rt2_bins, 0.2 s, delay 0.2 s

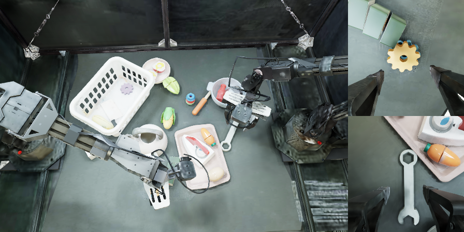R 25 -235 63, -37 20 -91, 49 87 -1, 51. L -172 45 65, 1 0 -100, -97 -25 -1, 59. Camera -317 -25 862, 44 0 -90, -3 -100 -2

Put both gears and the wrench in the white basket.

0 121 132 112 134 130 131 57 129 130 118 129 129 121 1
